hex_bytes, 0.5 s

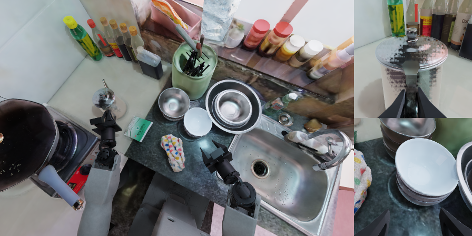R 127 604 55, -40 50 77, 84 -12 52, 58. L -329 622 211, -24 18 96, 97 2 24, 14. Camera 741, -1 96 29, 100 1 0

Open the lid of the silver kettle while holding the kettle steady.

AAF5E9A2EA3692A78B72D8057FE80180E7E77F8FFF
